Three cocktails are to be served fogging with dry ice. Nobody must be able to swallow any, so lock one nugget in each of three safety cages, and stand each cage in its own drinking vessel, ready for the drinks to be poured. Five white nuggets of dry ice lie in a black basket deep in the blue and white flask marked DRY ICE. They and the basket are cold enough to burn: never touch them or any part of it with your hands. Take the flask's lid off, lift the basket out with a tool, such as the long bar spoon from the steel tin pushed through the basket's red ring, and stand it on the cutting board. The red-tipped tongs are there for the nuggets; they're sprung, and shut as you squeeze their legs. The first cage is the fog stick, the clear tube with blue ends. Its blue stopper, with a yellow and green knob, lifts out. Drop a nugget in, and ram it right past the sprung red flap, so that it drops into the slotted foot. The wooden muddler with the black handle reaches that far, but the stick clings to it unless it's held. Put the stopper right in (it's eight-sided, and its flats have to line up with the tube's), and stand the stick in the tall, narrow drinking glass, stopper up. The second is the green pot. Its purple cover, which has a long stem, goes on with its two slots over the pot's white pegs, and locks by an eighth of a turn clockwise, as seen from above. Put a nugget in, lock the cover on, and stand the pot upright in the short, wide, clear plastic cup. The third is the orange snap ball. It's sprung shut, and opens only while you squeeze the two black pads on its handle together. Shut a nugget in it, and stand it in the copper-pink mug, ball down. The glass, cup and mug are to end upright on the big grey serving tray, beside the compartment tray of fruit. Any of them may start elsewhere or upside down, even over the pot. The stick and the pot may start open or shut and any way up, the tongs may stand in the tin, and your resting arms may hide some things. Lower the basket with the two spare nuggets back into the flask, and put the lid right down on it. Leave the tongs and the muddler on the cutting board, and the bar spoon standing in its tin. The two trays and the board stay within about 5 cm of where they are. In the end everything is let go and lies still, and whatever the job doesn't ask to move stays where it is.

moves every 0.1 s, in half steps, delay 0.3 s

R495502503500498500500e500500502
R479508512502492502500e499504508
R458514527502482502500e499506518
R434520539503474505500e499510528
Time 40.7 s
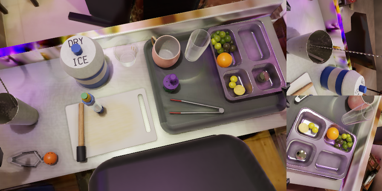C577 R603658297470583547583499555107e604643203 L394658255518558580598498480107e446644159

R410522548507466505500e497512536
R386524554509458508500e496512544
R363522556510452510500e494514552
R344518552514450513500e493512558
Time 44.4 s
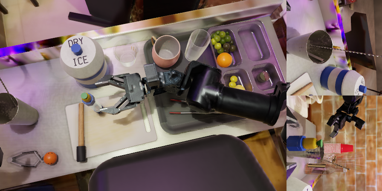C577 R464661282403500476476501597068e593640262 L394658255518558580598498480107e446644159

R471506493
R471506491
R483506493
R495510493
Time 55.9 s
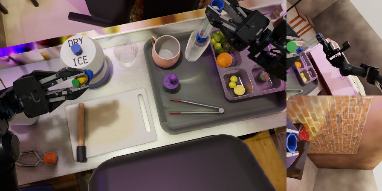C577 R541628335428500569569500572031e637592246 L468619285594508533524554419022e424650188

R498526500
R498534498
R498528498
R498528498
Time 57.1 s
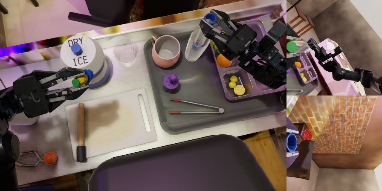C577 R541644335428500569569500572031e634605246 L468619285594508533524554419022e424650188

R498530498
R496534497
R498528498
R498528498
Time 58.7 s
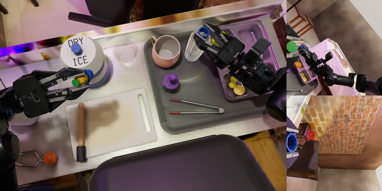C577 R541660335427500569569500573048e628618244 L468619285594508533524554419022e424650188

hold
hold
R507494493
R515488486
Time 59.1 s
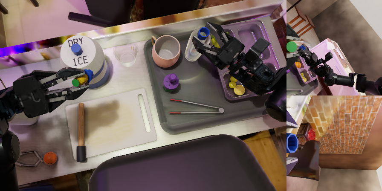C577 R541660335428501569569500572052e629617244 L468619285594508533524554419022e424650188

R520488481
R515492486
R522480480
R534462468
R512446456498492491518
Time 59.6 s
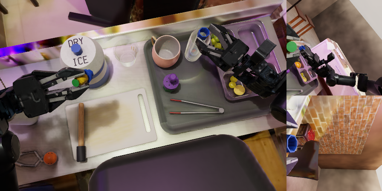C577 R543658332427501569569500573052e631612243 L468619285594508533524554419022e424650188

R483436450493482484518
R474440456492482486512
R478456465494484487500
R487480481497492493500
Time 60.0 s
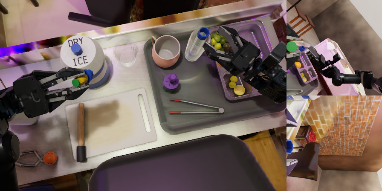C577 R545648324424506565565500576067e636600243 L468619285594508533524554419022e424650188

R497490495
hold
hold
L496534511488494500490e498498491
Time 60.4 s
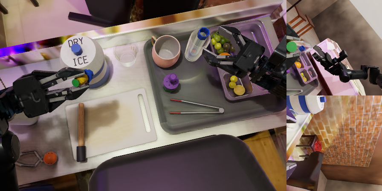C577 R542643320420511559560498580069e638588245 L468619285594508533524554419022e424650188

L488626532455478504490e496490465
L476742532421460510490e493482438
L465814489407454519490e492474423
L481704472443476514490e495482450
L482670446454482516490e495482460
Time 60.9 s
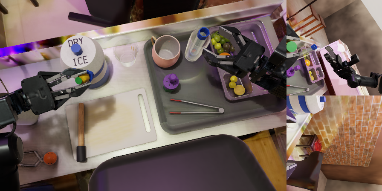C577 R542643320420511560560498580069e638588245 L464643291587522545537531412022e423648183

L473650450460480519490e496484467
L488596457472490509490e498490477
L500522488
hold
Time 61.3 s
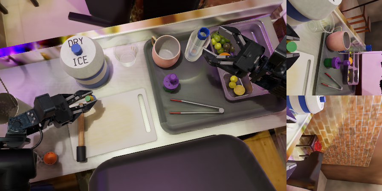C577 R542643319420511559560498580069e638588245 L458684283573551545552502415022e422645174

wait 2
L500514500
L500526500
L500524500
L502522502
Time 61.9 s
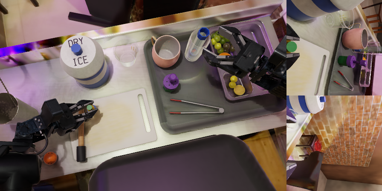C577 R542643319420511559560498580069e638588245 L458688281572553544553500415022e422644172

L501524504
L501516504
L500506502
L500504500
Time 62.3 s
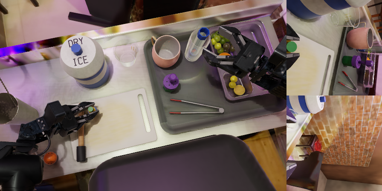C577 R542643319420511559560498580069e638588245 L458693281572553544552500415022e422644173

L500504500500500500521
L498504500500500500521
L500502500500500500517
L500500502500500500505
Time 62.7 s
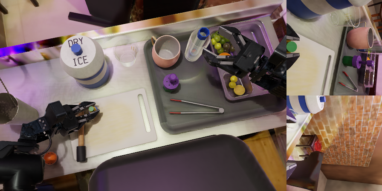C577 R542643319420511559560498580069e638588245 L458693281572553544552500415025e422645173

hold
hold
hold
L502478502
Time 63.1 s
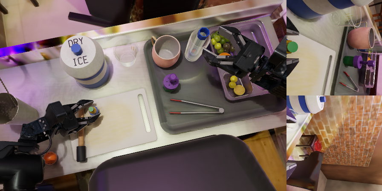C577 R542643319420511559560498580069e638588245 L458694281572553544552500415042e422645173

L502458500
L504428503502502498528
L508414501502502498528
L534410514505510495519
L561416523504518489505
L575416534507520485500
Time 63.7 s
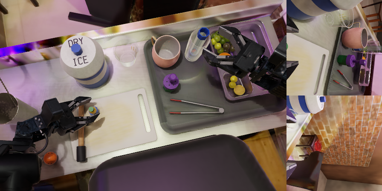C577 R542643319420511559560498580069e638588245 L459682281573552544552499414065e421644174

L579416537507520485500
L581416535507522485500
L581414535507522485500
L564430528506518487500
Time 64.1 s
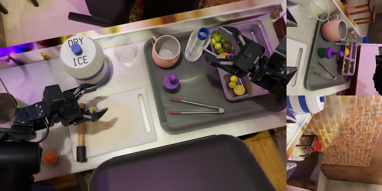C577 R542643319420511559560498580069e638588245 L473666286583544535540496409069e420647183

L549444523506514491500
L524472513503506496500
L509488506
hold
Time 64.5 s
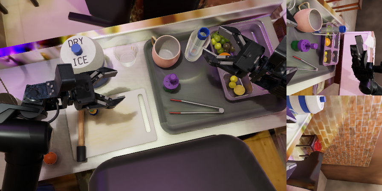C577 R542643319420511559560498580069e638588245 L486653292590536525528496404069e422650196

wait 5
R492506497500496498500e500506500
R475526483499488494500e498524500
R455550469498478489500e494548497
R445572459497472485500e490570490
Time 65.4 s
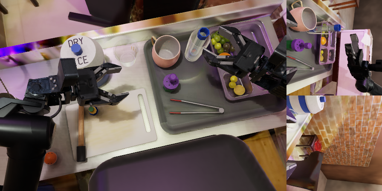C577 R542643319420512559559498581069e637590244 L487652292590535524527497404069e422650199

R446592453495470483500e485584483
R453604455493474480500e480592476
R468610464490478476500e475592469
R485608471488484477500e473586460
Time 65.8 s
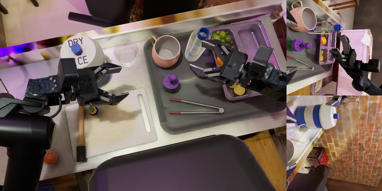C577 R531658310412523541540494591069e636600242 L487652292590535524527497404069e422650199

R500600480486492479500e471578458
R510590481483498481500e471564458
R514566488486500485500e476548465
R512542492491502492500e484530477
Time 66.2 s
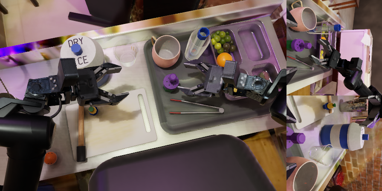C577 R528681302413542525526495597069e631616236 L487652292590535524527497404069e422650199

R504516499e494512491
R502504500
hold
hold
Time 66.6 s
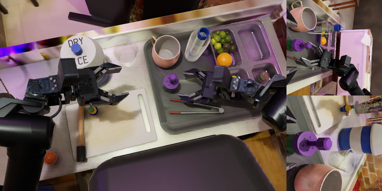C577 R530690300416550522526499597069e628623231 L487652292590535524527497404069e422650199

hold
R495508505498500500491
R486514508498500500491
R478518508500502500493
R478518508
R478520508
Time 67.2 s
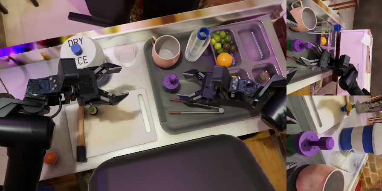C577 R529692301416550522526500597063e626625231 L487652292590535524527497404069e422650199

R484512507
R482512507
R480516509
R475518505
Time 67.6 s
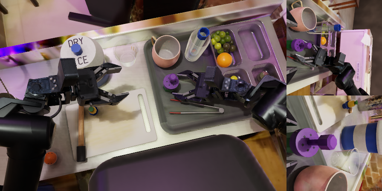C577 R525695302417550523527500596061e623630232 L487652292590535524527497404069e422650199

R481512505
R483512505
R480516507
R483512505
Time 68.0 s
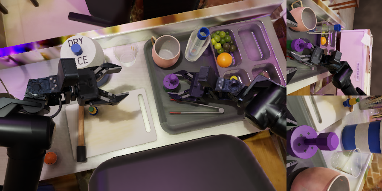C577 R522698303417550523527500596061e619633233 L487652292590535524527497404069e422650199

R489504504
R497500504
R498500500500500500463
R498500500500500500463
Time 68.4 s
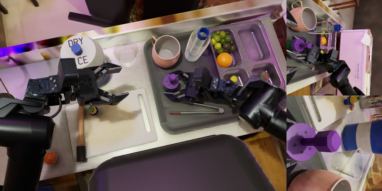C577 R519701304417550523527500596061e617636233 L487652292590535524527497404069e422650199

R498500500500500500474
R498500500500500500484
R498500500500500500483
R498500500500500500483
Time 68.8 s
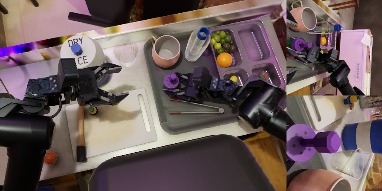C577 R519701304417550523527500596042e617636233 L487652292590535524527497404069e422650199

R498492500
R500482500
R506452503500502500490
R509430504500504500490
R529420507502512502490
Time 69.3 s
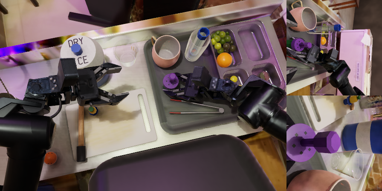C577 R519699304417550523527501596042e618634233 L487652292590535524527497404069e422650199

R547426509503520505490
R548452505501518504490
R537470499500514502490
R521486498500508500490
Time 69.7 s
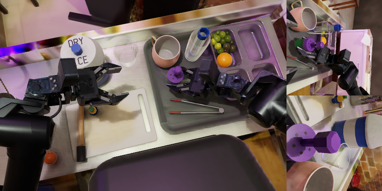C577 R524684306418548531536500593042e624628232 L487652292590535524527497404069e422650199

R507494497
hold
hold
hold
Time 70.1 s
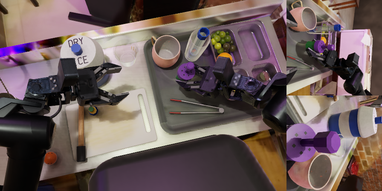C577 R528681306420548536542501591042e628623229 L487652292590535524527497404069e422650199

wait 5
L506498503500504498500e501500508
L524496511501510496500e503502527
L551492520501518492500e506502554
L577488524504526491500e510498579
L592486529503534492500e514492600
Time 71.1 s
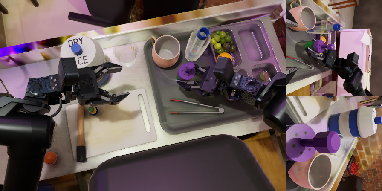C577 R528681306420548536542501591042e629622229 L489651293591534522525497403069e423650203

L603486527505540497500e517482619
L605486526506542501500e517468627
L600494521507544507500e517454629
L586504520507542516500e517440627
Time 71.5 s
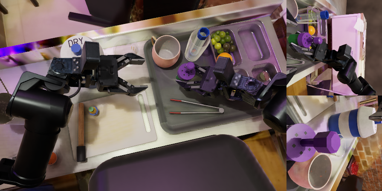C577 R528681306420548536542501591042e629622229 L506649298596529502502498400069e425648219

L567512521507538520500e517432617
L547516523508532524500e518426603
L526520525507526526500e515428586
L509518526508520524500e512434567
